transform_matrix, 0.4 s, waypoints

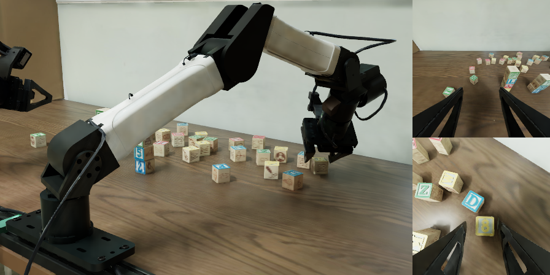R 578 -351 36, 42 40 -82, 65 -76 -4, 52. L 248 169 153, 97 1 -25, 1 -100 0, 60. Camera -368 -766 341, 77 59 -25, 61 -79 1
right matrix: 0.632 0.652 0.419 0.578 0.517 -0.757 0.399 -0.351 0.577 -0.036 -0.816 0.036; gripper: 0.052
left matrix: 0.252 0.009 0.968 0.248 0.004 -1.000 0.008 0.169 0.968 0.002 -0.252 0.153; gripper: 0.060

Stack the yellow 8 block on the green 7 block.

right matrix: 0.640 0.639 0.428 0.582 0.511 -0.769 0.384 -0.351 0.575 -0.027 -0.818 0.018
left matrix: 0.252 0.008 0.968 0.248 0.003 -1.000 0.008 0.169 0.968 0.001 -0.252 0.153
